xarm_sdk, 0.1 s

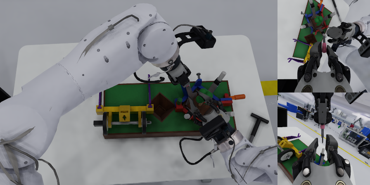R 432 -108 285, 81 53 23, 43 -82 38, 22. L 459 -74 331, -8 -45 -89, -89 -38 27, 13. Camera 139 72 1019, 39 -2 -92, -6 -100 0
right.set_servo_cartesian([432.0, -107.6, 285.1, 58.1, -63.8, 152.2])
right.set_gripper_position(170)
left.set_servo_cartesian([458.7, -74.0, 331.1, 163.1, -21.7, -60.6])
left.set_gripper_position(105)

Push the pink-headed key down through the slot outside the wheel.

right.set_servo_cartesian([410.6, -123.4, 266.3, 66.1, -64.2, 149.0])
right.set_gripper_position(175)
left.set_servo_cartesian([457.1, -69.8, 325.9, 164.0, -21.1, -62.3])
left.set_gripper_position(0)
